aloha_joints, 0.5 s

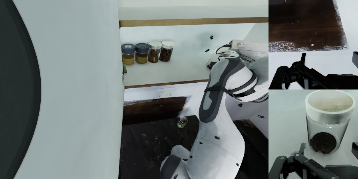R joints -54 -46 12 -117 40 125 143, 423 -492 750, 85 -20 -49, -23 -97 0, 88. L joints 0 -62 11 -161 6 127 2, 352 364 395, 47 -2 -88, -2 100 -3, 88. Camera -86 32 1091, 69 -3 -72, -4 -100 0
[-0.006, -1.090, 0.198, -2.806, 0.105, 2.219, 0.031, 1.00, -0.938, -0.796, 0.208, -2.049, 0.703, 2.181, 2.500, 1.00]

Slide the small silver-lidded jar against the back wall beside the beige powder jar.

[-0.006, -1.090, 0.198, -2.806, 0.105, 2.219, 0.031, 1.00, -0.948, -0.743, 0.255, -2.043, 0.709, 2.242, 2.506, 1.00]
